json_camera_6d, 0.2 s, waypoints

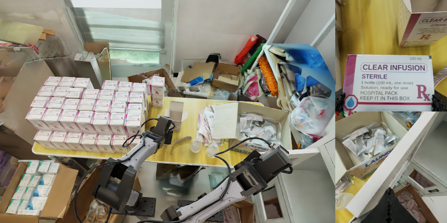R 363 187 719, 55 -3 84, 64 65 -40, 0. L -28 117 986, 9 -1 100, 98 18 -8, 65. Camera 970, 2 -55 -84
{"right": {"position": [0.363, 0.187, 0.719], "rotation": [0.537, -0.756, -0.374, 0.643, 0.654, -0.399], "gripper": 0.000}, "left": {"position": [-0.028, 0.117, 0.986], "rotation": [0.179, -0.983, -0.024, 0.980, 0.181, -0.085], "gripper": 0.065}}

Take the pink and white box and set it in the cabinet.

{"right": {"position": [0.353, 0.183, 0.706], "rotation": [0.518, -0.782, -0.346, 0.676, 0.622, -0.395], "gripper": 0.000}, "left": {"position": [-0.028, 0.117, 0.986], "rotation": [0.179, -0.983, -0.024, 0.980, 0.181, -0.085], "gripper": 0.063}}
